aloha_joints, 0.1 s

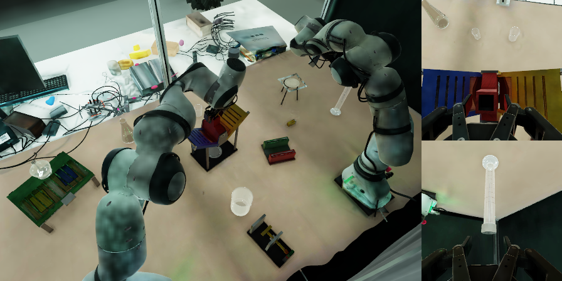R joints 35 35 -55 -99 -16 82 -52, 429 -764 285, -72 -43 -55, 52 -85 0, 61. L joints -35 32 -25 -80 31 112 -77, 491 -20 274, 25 7 -97, 19 -98 -2, 63. Camera -189 381 1154, 52 -29 -80, -49 -87 0
[-0.614, 0.558, -0.437, -1.394, 0.538, 1.951, -1.340, 0.71, 0.617, 0.606, -0.955, -1.725, -0.288, 1.432, -0.909, 0.70]

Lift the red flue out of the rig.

[-0.602, 0.539, -0.438, -1.435, 0.539, 1.990, -1.345, 0.70, 0.617, 0.606, -0.955, -1.725, -0.288, 1.432, -0.909, 0.70]
